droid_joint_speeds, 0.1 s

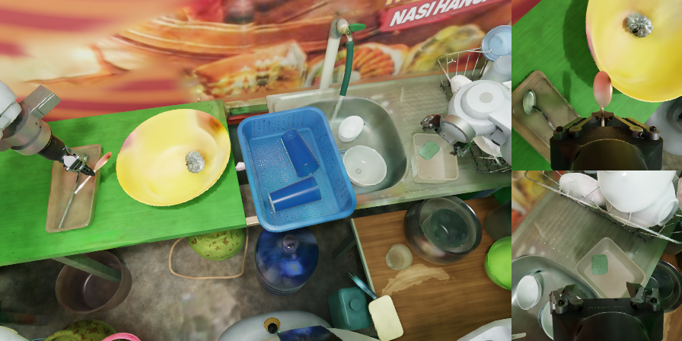R joints -140 -17 99 106 159 1 81, 476 -467 269, 25 -32 -91, -84 -54 -4, 77. L joints 113 50 -36 -72 -83 31 59, 517 405 276, 2 -19 -98, -70 -70 12, 5. Camera 103 66 1034, 43 -7 -90, -15 -99 0

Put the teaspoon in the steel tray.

[0.00, 0.00, 0.00, 0.00, 0.00, 0.00, 0.00, 0.24, 0.09, -0.28, 0.03, 0.09, -0.30, 0.20, -0.23, 1.00]
